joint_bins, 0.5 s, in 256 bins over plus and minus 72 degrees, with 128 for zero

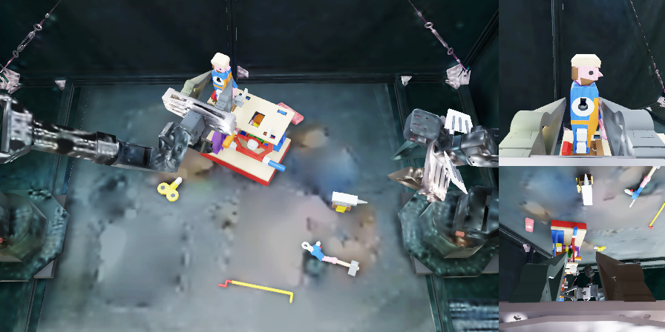R joints -23 -66 55 3 60 -4, 59 -303 223, 22 63 -75, -95 32 -1, 36. L joints 10 14 27 -64 -63 -139, 252 26 235, 89 -46 -2, -46 -89 4, 40. Camera -313 -21 961, 45 -1 -89, -1 -100 1

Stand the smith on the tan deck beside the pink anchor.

128 128 128 128 128 128 161 128 128 128 128 127 128 181
